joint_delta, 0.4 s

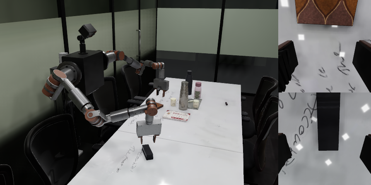R joints -35 62 62 -61 54 108 -97, 565 -301 121, -10 18 -98, 85 52 0, 72. L joints -95 -30 104 -119 -62 96 63, 409 560 102, -1 -1 -100, -95 30 1, 58. Camera 987 -1615 943, -32 88 -34, 94 34 0

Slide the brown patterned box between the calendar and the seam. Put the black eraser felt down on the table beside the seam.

R502507497517499491473500 L510503496504502491531499
